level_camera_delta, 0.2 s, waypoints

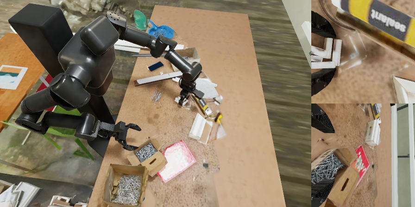R -89 985 355, 83 55 -6, -9 3 -100, 105. L 227 1118 722, 0 100 0, -61 0 -79, 74. Camera 1126, 0 85 53, 100 0 0

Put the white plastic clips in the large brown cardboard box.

L500500500500500500459
